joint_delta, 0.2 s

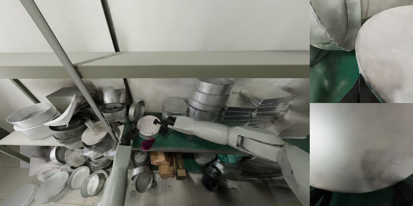R joints -65 -31 91 83 -45 -46 13, 654 9 49, 32 32 -89, 91 -37 20, 89. L joints 1 6 2 -95 -13 31 19, 665 243 57, 87 -13 -47, -24 -96 -17, 0. Torso joints -310. Base. Camera 153 62 730, 80 0 -60, -1 -100 -1

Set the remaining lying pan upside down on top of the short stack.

R496501493516494497505500 L501500490486509516518501
